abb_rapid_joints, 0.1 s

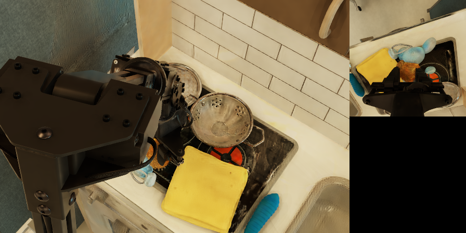R joints 22 14 35 3 39 36, 249 99 68, -3 0 -100, 28 96 -1, 30. Camera 7 -114 690, 41 31 -86, 61 -79 0
MoveAbsJ [21.7,13.8,35.1,2.7,39.4,35.9], vmax, fine, tool0;
g_MoveTo 30.3;

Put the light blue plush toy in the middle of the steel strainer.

MoveAbsJ [20.9,12.1,34.5,1.9,40.4,34.8], vmax, fine, tool0;
g_MoveTo 0.0;
